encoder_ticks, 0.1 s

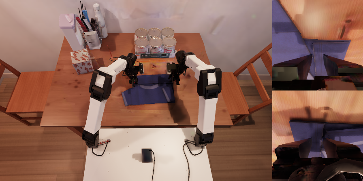R joints 9 128 100 -58 -18 -83, 421 -171 37, -1 33 -94, -100 -5 0, 25. L joints -26 130 103 -53 19 61, 406 61 33, 1 -34 -94, 100 6 -1, 24. Camera -169 39 958, 48 2 -88, 2 -100 -2
2145,3510,3183,1385,1842,1108,25,1753,3530,3220,1441,2260,2743,24

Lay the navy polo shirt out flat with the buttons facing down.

2146,3514,3185,1383,1841,1110,25,1753,3530,3220,1441,2260,2743,24
